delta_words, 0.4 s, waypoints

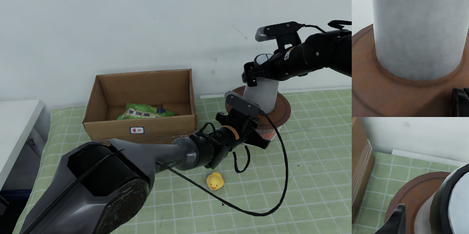R 205 405 518, -17 73 66, 97 1 24, 100. L 182 508 447, 64 39 66, 71 0 -70, 0. Camera 636, -4 73 68, 100 5 0

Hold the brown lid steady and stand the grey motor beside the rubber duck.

R away 6 tipaway 1 close 42 L left 4 down 10 away 3 tipaway 0
